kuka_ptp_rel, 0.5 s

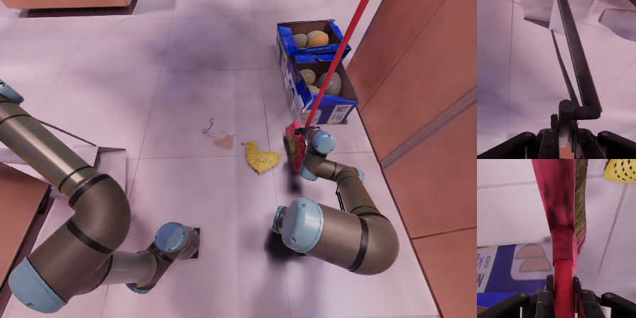R joints 68 -104 142 -174 -80 -10, 495 -309 239, 72 -9 -69, 11 99 -1, 21. L joints 143 -89 70 -110 -115 28, 354 802 604, 67 21 -71, -29 96 0, 13. Camera -123 37 1065, 48 0 -87, -2 -100 -1

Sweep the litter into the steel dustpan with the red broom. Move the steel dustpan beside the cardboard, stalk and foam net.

R: PTP_REL {A1 0.11, A2 -0.01, A3 -0.06, A4 0.11, A5 -0.11, A6 0.15}
R: GRIP(0.0)
L: GRIP(0.0)
